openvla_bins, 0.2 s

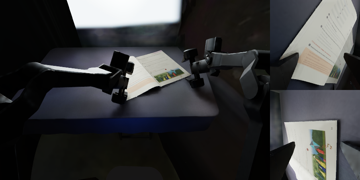R 268 -106 697, -22 -3 97, 25 96 9, 86. L -34 -33 636, 25 0 97, 23 -97 -6, 86. Camera 489, -2 -68 -74

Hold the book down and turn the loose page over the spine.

126 125 130 128 129 128 255 128 128 128 128 128 128 255
